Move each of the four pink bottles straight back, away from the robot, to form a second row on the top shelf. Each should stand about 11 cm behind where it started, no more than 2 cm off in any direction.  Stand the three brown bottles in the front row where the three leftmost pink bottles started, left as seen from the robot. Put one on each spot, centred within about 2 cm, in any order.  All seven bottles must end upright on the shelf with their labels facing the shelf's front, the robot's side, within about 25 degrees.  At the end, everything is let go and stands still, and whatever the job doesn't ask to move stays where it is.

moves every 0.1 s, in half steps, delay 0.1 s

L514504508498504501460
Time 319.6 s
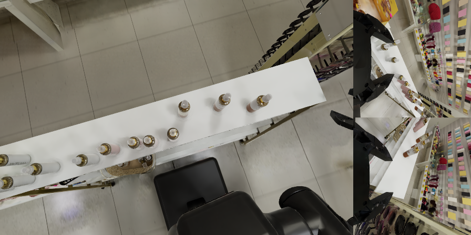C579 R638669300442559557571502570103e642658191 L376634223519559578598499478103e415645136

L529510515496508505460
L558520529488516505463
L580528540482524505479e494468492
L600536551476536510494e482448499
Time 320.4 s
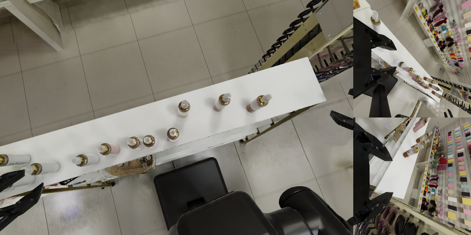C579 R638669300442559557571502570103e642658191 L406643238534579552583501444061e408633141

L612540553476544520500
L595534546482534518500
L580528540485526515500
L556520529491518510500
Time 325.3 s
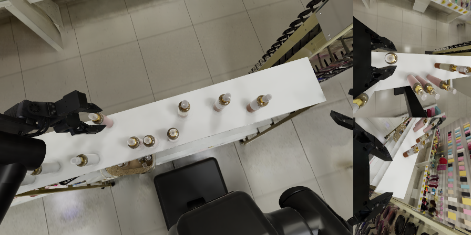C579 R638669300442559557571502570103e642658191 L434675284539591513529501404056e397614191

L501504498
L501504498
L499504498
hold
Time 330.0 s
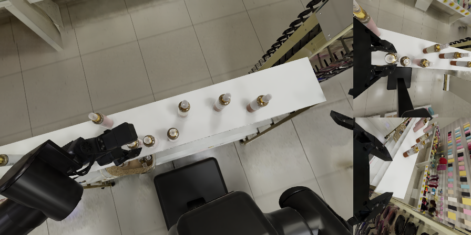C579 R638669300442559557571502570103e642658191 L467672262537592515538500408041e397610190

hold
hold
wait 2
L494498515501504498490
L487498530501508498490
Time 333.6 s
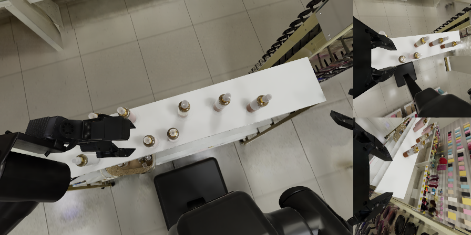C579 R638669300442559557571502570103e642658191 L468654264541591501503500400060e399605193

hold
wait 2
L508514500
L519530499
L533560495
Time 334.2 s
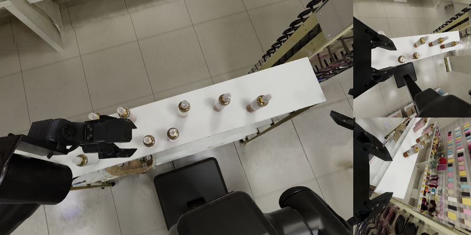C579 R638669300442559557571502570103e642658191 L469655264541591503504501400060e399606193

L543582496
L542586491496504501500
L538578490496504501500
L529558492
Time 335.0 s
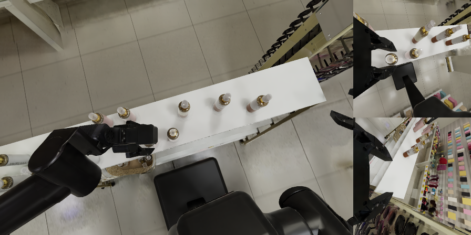C579 R638669300442559557571502570103e642658191 L479676264540592502503501400046e400610201

L503502497498500499460
L501492496498500499460
L501482496498500499460
L502474501
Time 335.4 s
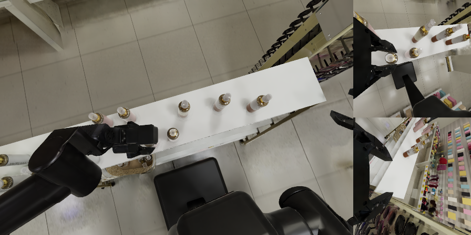C579 R638669300442559557571502570103e642658191 L480675263540591501503500400041e400610201

L501472504
L501482502
L501492502
hold
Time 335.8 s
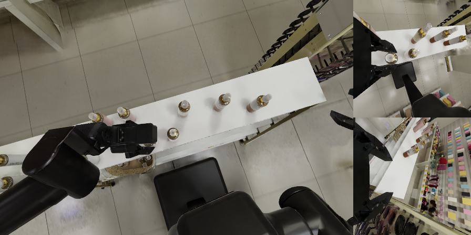C579 R638669300442559557571502570103e642658191 L480671263541591501503500400041e400608201

hold
L498498516
L493498531502502501490
L487502559
L484504579500504500490
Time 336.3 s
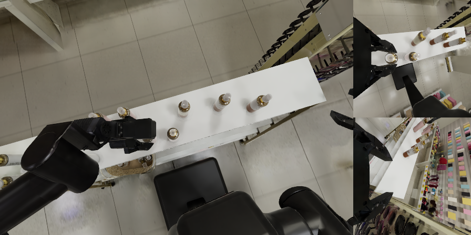C579 R638669300442559557571502570103e642658191 L478670268540592502502501400041e401608204

L481506588498504499490
L481506588498504499490
L485516566
L491526547
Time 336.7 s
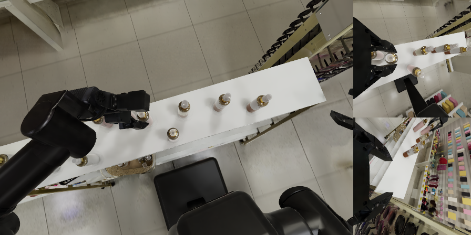C579 R638669300442559557571502570103e642658191 L474671286540591501500501400041e405608213

L496528522
L498526506
L501516498500502500520
L501508498500502500520
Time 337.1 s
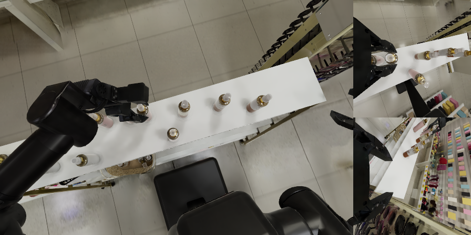C579 R638669300442559557571502570103e642658191 L473675290540591500499501400041e406610216

L500502500500500500518
L500504500500500500508
hold
hold
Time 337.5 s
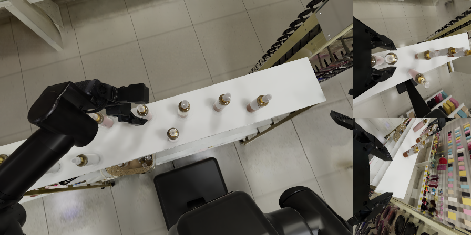C579 R638669300442559557571502570103e642658191 L473675290540591500499501400060e406610216

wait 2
L492482500
L484464499498500499500
L470432504
L462410504
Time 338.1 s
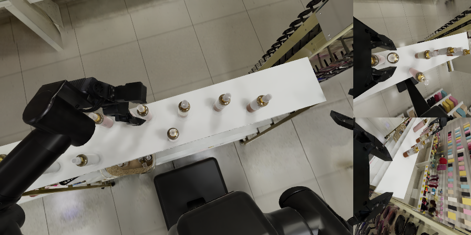C579 R638669300442559557571502570103e642658191 L471671289541591498498499400060e406609215

L481412493503498497500
L504424480504496495500
L543446452501496490500
L573460434502496486500
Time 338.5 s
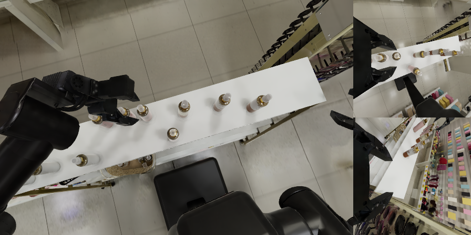C579 R638669300442559557571502570103e642658191 L471656286544590500500499400060e405604211

L580482429501498488500
L576494437501498488500
L557500454500498492500
L537502467
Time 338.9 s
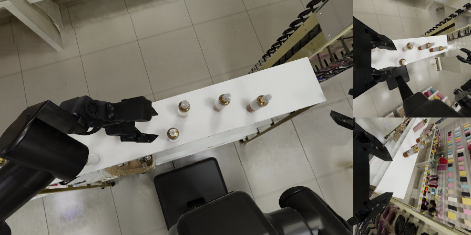C579 R638669300442559557571502570103e642658191 L486653273552585501503500400060e403604207

L517500484
L505500495
hold
hold
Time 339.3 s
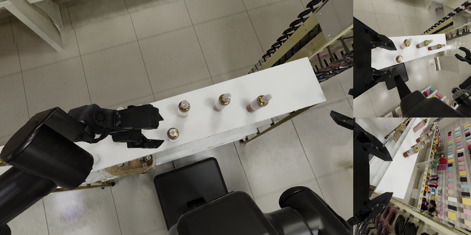C579 R638669300442559557571502570103e642658191 L490653270553585501503500400060e403604207

L509514496
L516528494501500498500
L532554490
L540574491
L541578489
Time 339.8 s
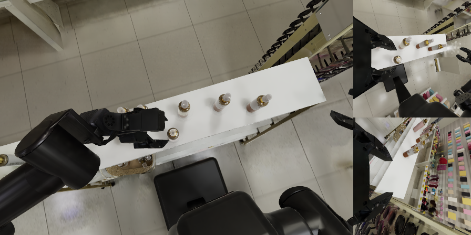C579 R638669300442559557571502570103e642658191 L494660270553585504504502400060e403607209

L538570490
L529552494
L521538491
L512518495500502500460
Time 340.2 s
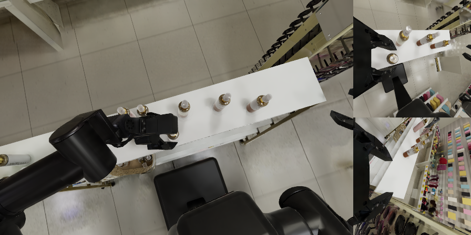C579 R638669300442559557571502570103e642658191 L500673270553585502503501400060e405611214

L505506495500502500460
L502500499500500500460
L500500500500500500460
L500490500500500500460
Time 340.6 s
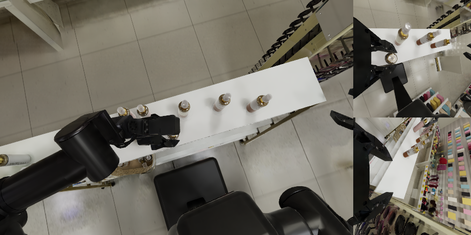C579 R638669300442559557571502570103e642658191 L501674269553585502503501400041e405612215

L501480498500500500460
L502472501
L501470502
L499480502
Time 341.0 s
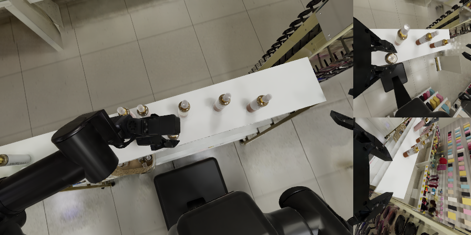C579 R638669300442559557571502570103e642658191 L501671269553585502503500400041e405610215

L499490502
hold
hold
hold
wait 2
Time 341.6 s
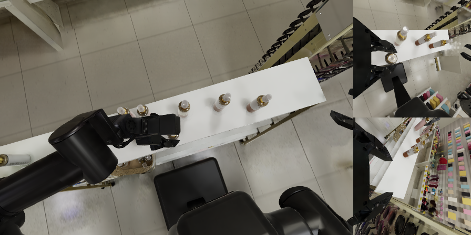C579 R638669300442559557571502570103e642658191 L501669269553585502503501400041e406609215

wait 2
L495500517
L491498533498502499490
L483500560
L477504579498502499490
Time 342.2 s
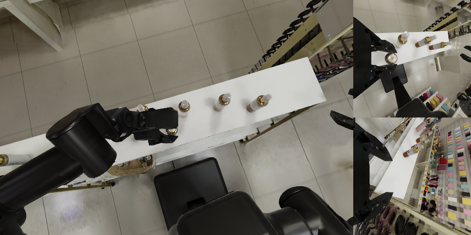C579 R638669300442559557571502570103e642658191 L499668274553585501502500400041e407609217

L475506588500502500490
L477508587500504500490
L483516568
L488526549
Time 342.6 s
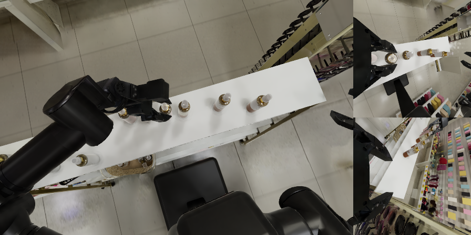C579 R638669300442559557571502570103e642658191 L494668291553585501500501400041e410610223

L496530522
L499528504
L502518499498502499520
L502510501500502500521
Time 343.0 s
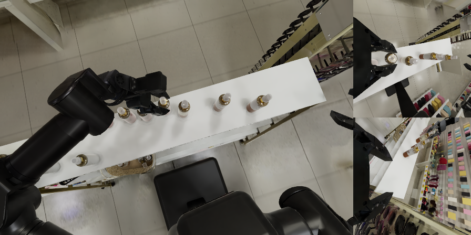C579 R638669300442559557571502570103e642658191 L493673296554584500500500400041e412612226

L500506500499500502518
L501506498499500502508
L502504499
L502504499
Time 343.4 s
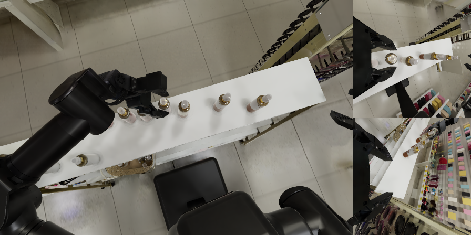C579 R638669300442559557571502570103e642658191 L493673296553585500500500400060e412613226

hold
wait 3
R494480500501494498460 L488486499
R487462501503486497460 L478472498
R454444501502468499463 L445452495
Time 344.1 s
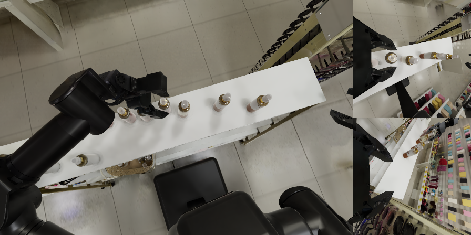C579 R636666300441559555569501573090e643656193 L492672295553585499499499400060e411612225

R423440501500454500479 L420438490
R399450504501442496494e539440559 L392438486503490497500
R384468504499434498500e538434569 L379444480502482492500
R379488501497430497500 L370454475503472488500
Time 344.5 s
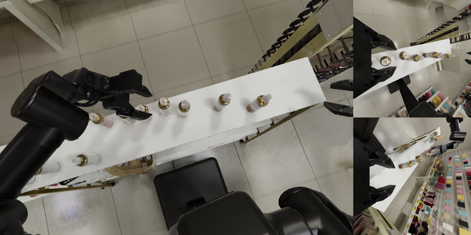C579 R622655300427558537544499590062e649649201 L479663293553585499500499400060e407610217

R377492502497430497500 L370460473504466487500
R387496503499442498500 L370466467502460484500
R397498504499452498500 L370470467504458485500
R424500503499468498500e502448557 L366474466507456483500
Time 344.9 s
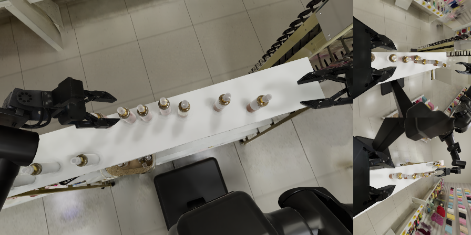C579 R595653300420559495494500600062e653637220 L450655286560579515525500403060e398613193

R447502504501480498500e502458538 L367476464507454483500
R479506500499492498500 L365480463509454484500
R496504501 L367480464511456484500
L367484464510458486500
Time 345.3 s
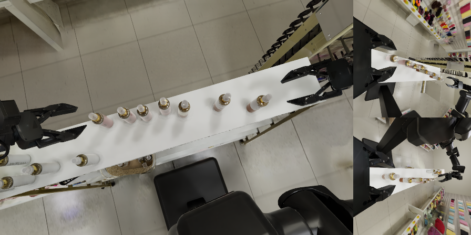C579 R586653301422560485481500598062e653631228 L425651279560571538553500415060e397618173

L369486463510460488500
L387488468509468490500
L402488472509476492500
L431492478504484495500
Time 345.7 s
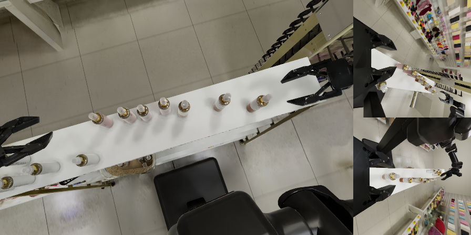C579 R586653301422560485481500598062e653631228 L401649273553563556572500431060e399621160

L453496482503490497500
L477498491
L489500495
hold
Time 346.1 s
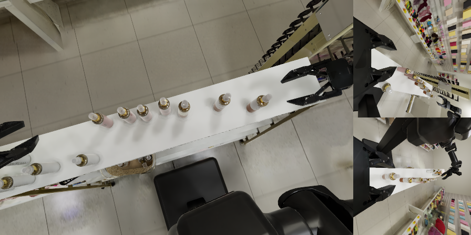C579 R586653301422560485481500598062e653631228 L393648271551561560576501435060e399622158

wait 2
R490516497
R481530493
R466558486499500502500
R458578486
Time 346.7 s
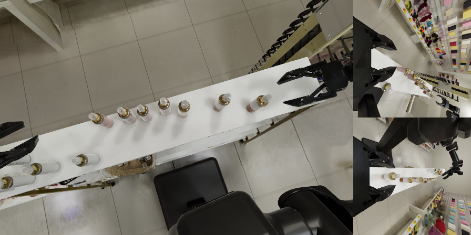C579 R583657301422560486482499598062e653631227 L392648271551561560576500435060e399622158

R459582484
R463576485
R474556488
R482538489
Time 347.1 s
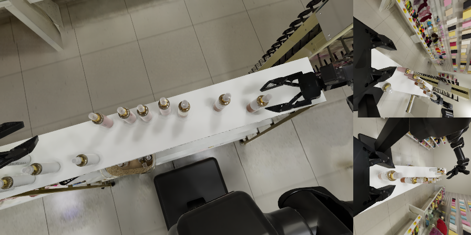C579 R576671299421560486482499598062e653633226 L392648271551561560576500435060e399622158

R489518495500498500460
R495506496500498500460
R496502499500500500460
R498500499500500500460
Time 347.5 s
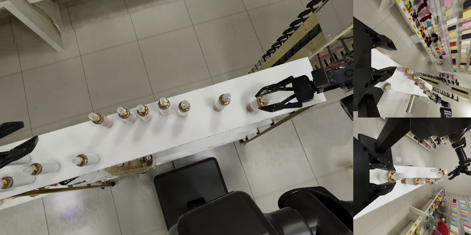C579 R574675298421560485482500598041e653633226 L392648271551561560576500435060e399622158

R499490498500500500460
R499480498500500500460
R498472499
R498470501
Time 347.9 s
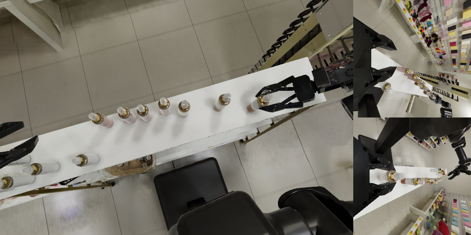C579 R574673298422560485482501598041e653633226 L392648271551561560576500435060e399622158

R498480501
R498490499
R498496499
R498496499
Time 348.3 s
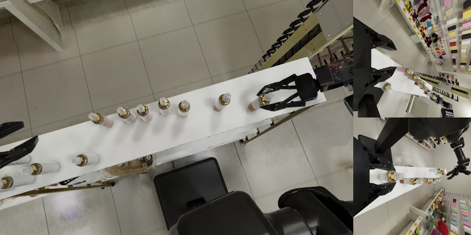C579 R574671298422560486482500598041e653633226 L392648271551561560576500435060e399622158

R498496499
R498496499
R500496500
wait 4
R487498488
R473496478
R447498460500504500490
R430502447
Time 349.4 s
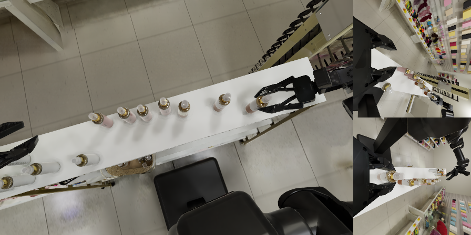C579 R570670295421560486483500599041e653634224 L392648271551561560576500435060e399622158

R414502436500504500490
R407502438500506500490
R402500441
R399502446500502500490
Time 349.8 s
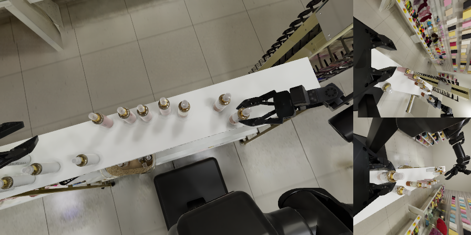C579 R552669284420560490488500599041e653635222 L392648271551561560576500435060e399622158

R395504451501504498490
R397504454501504498490
R396504458501502498490
R396504462499502498490
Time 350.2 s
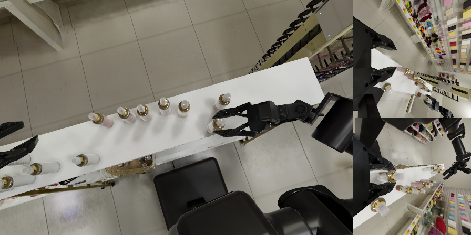C579 R530669276419559495493500600041e652628232 L392648271551561560576500435060e399622158

R395506466
R394508470501502496490
R395512474
R395512474499502496490
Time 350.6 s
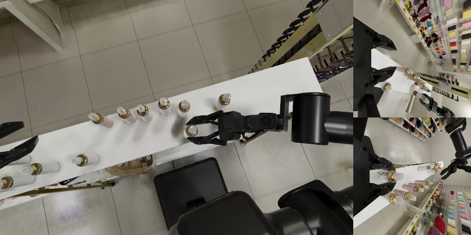C579 R508668270419559498497500600041e641611255 L392648271551561560576500435060e399622158

R391508479501504498490
R390508477501502498490
R390508477501502498490
R390506479500502500490
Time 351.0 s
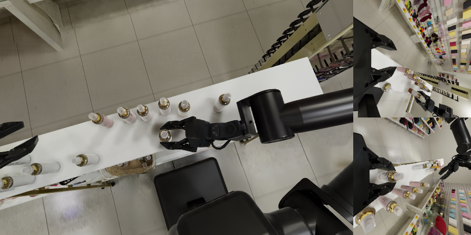C579 R486669267420560501501500600041e617598274 L392648271551561560576500435060e399622158

R388504478500504500490
R388504478
R386502476500502500490
R388502478500506500490
